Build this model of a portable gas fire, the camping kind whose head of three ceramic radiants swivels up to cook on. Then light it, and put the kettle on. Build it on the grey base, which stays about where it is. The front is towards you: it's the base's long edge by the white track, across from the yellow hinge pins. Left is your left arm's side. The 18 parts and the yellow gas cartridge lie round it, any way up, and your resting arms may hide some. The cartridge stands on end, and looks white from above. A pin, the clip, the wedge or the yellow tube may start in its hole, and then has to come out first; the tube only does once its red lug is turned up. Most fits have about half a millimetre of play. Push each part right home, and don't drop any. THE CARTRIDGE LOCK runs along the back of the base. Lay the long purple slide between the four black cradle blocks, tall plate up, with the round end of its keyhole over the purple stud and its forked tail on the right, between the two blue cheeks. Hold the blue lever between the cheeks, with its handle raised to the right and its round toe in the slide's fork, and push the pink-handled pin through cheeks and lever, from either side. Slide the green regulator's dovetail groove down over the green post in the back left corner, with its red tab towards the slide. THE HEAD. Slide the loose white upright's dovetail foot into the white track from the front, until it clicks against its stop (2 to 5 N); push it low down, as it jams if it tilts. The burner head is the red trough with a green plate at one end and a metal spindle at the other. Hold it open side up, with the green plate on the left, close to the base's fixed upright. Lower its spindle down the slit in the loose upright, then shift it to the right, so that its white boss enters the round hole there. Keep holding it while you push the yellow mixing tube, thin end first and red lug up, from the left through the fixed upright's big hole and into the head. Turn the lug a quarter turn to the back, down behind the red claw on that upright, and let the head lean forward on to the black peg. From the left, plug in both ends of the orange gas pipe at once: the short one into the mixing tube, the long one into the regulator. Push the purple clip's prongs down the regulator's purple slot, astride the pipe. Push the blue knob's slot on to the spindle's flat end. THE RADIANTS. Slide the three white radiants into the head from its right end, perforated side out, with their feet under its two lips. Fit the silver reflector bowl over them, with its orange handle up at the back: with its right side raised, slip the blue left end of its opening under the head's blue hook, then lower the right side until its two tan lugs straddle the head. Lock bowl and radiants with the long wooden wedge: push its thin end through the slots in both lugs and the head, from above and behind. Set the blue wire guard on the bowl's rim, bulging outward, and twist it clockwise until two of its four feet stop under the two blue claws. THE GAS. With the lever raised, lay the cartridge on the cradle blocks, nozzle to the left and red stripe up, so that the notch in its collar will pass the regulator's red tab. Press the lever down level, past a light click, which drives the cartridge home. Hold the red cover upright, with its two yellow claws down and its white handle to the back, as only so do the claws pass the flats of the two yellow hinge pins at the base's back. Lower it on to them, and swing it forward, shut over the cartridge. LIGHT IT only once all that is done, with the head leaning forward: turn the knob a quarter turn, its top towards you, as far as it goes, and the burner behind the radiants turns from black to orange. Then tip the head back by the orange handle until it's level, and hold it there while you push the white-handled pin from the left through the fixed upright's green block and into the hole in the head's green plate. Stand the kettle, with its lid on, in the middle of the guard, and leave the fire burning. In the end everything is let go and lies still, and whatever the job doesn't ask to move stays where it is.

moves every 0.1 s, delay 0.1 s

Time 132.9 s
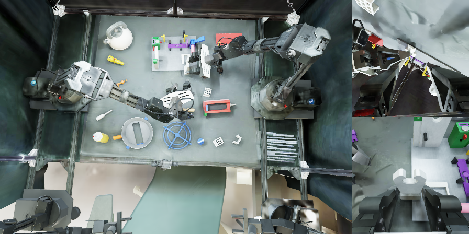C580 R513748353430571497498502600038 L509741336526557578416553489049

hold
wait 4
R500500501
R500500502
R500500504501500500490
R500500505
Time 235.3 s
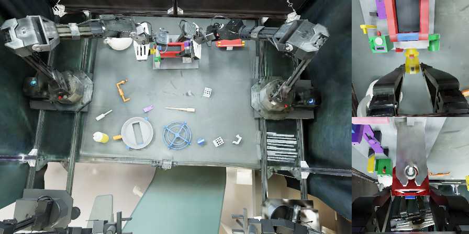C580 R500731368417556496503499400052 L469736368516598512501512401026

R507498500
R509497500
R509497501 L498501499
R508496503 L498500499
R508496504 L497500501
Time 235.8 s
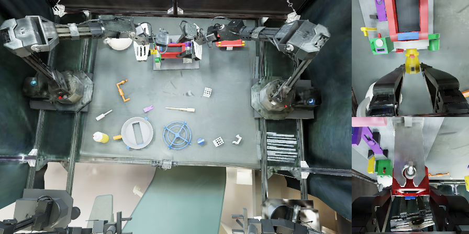C580 R501732367417556496504498400052 L470736368518598511500511401025

R507496504 L497500501
R507496504 L497500501
R500500500500500500490 L500500500
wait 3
L499500500500500500519
L500500501500500500519
L500500501500500500515
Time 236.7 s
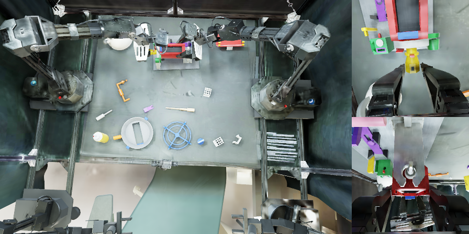C580 R501732367417556496504498400052 L470735368519597512500512401034

L500506499
L500506498
L500505499
L500505499
L500504499
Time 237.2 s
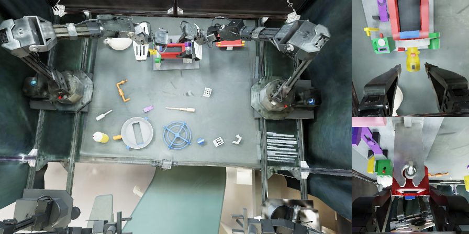C580 R501732367417556496504498400052 L470735368519597512500512401042

L500503499
hold
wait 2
L500500500501500499500
L500500500503499498500
R500499501501499499490 L500501499506499497500
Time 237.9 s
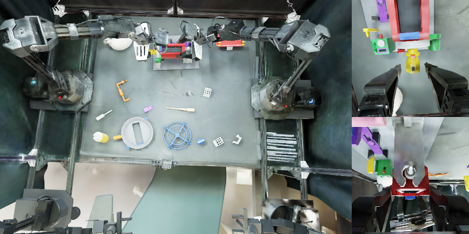C580 R501732367417556496504498400052 L470736368520597512501512401042

R501498501502499498490 L500500498509499496500
R502498501503498498490 L501498496513500496500
R501498502503498498490 L500498496516501497500
R502498502 L500498497518502499500
R503497502 L500497498518502500500
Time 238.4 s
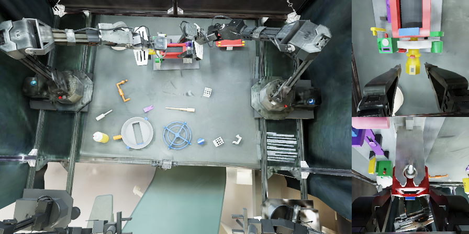C580 R502732367419558495505499400052 L470737368523594526506525403042

R504497502 L499497499519502501500
R505498501 L498497500519503502500
R505497503 L499498500519503503500
R505497503 L498500500519502503500
R504497503 L497501500520502503500
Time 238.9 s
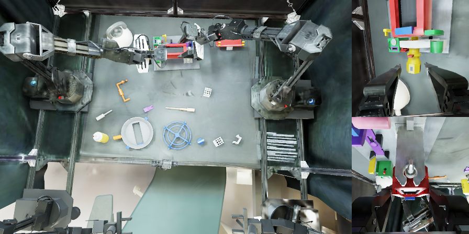C580 R503732367419559495507500400052 L471735368524582552506552415042

R504497504 L497501500520502504500
R503497504 L497501500518502504500
R503497504 L498500500516502503500
R503497505 L497500501512501502500
R502497504 L497500501509501502500
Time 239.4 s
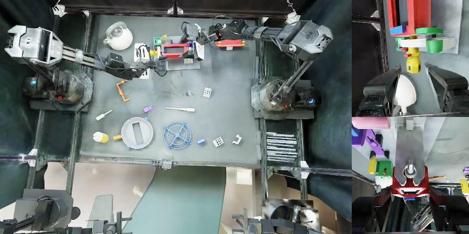C580 R503732366419559494507500400052 L471736368523568570504571430042

R501498504 L497501500506501502500
R501498504 L497501499503501502500
R501498504 L498501499
R500498504 L497502500
R501499503 L497501500
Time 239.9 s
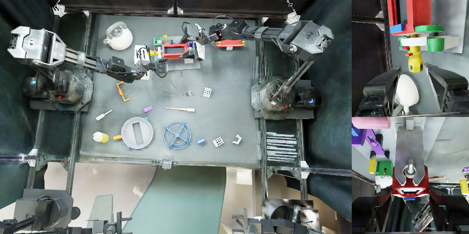C580 R504732366419559494507501400052 L471735368522564573503575434042

R500499503 L498501499
R500499503
R500499503
R500499503
R500499503
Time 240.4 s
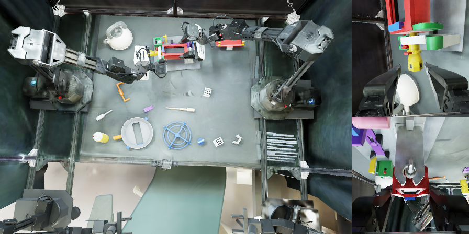C580 R504731366419559494507501400052 L470736368522564574502575434042

R501499503
R500499502
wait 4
R498499502
R498499502500500498490
R497499501
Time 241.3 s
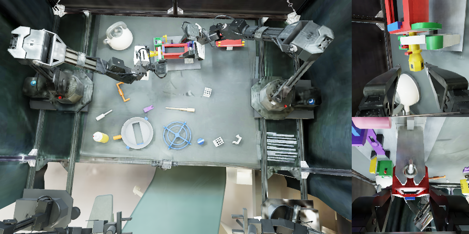C580 R504731367419559494507500400052 L470736368522564574502575434042

R496499501
R496499501
R496499501
R496499500
R496499500
